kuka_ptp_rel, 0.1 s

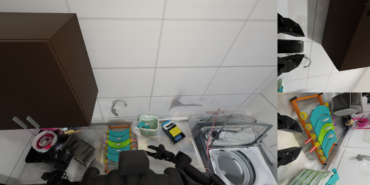R joints 27 -68 12 -127 -35 6 18, 324 -132 147, 43 75 -50, 87 -50 0, 39. L joints 25 19 41 -83 66 -27 -81, 277 504 309, 79 -37 48, -42 -91 -1, 50. Camera -107 -14 1352, 70 -3 -72, -1 -100 3

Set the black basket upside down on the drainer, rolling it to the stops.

R: GRIP(40.2)
L: PTP_REL {A1 4.16, A2 1.48, A3 1.12, A4 -3.58, A5 -2.18, A6 1.94, A7 3.73}
L: GRIP(50.8)
